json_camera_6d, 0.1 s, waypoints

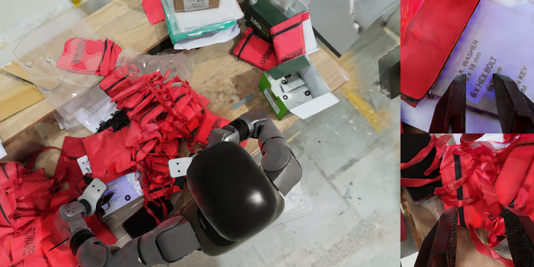R -73 126 765, -68 34 65, -21 -94 27, 34. L -303 194 846, 32 -18 93, 80 58 -16, 20. Camera 876, -2 -28 -96
{"right": {"position": [-0.073, 0.126, 0.765], "rotation": [-0.700, -0.054, -0.712, -0.207, -0.939, 0.275], "gripper": 0.034}, "left": {"position": [-0.303, 0.194, 0.846], "rotation": [0.514, -0.792, -0.329, 0.798, 0.582, -0.156], "gripper": 0.020}}

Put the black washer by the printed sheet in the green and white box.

{"right": {"position": [-0.072, 0.125, 0.765], "rotation": [-0.700, -0.051, -0.713, -0.208, -0.940, 0.271], "gripper": 0.034}, "left": {"position": [-0.291, 0.195, 0.851], "rotation": [0.497, -0.799, -0.340, 0.798, 0.574, -0.184], "gripper": 0.020}}
